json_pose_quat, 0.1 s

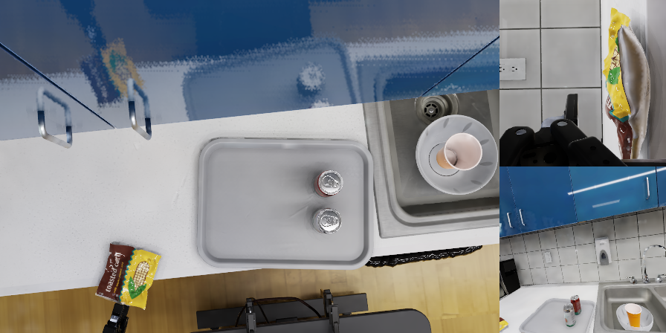R 274 382 24, 93 -38 3, 3 -1 -100, 65. Camera 421 71 1372, 10 -1 -99, -11 -99 0
{"arm": {"position": [0.274, 0.382, 0.024], "rotation": [0.401, -0.390, 0.578, -0.595], "gripper": 0.065}}

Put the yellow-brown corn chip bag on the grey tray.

{"arm": {"position": [0.302, 0.378, 0.020], "rotation": [0.402, -0.403, 0.580, -0.582], "gripper": 0.031}}
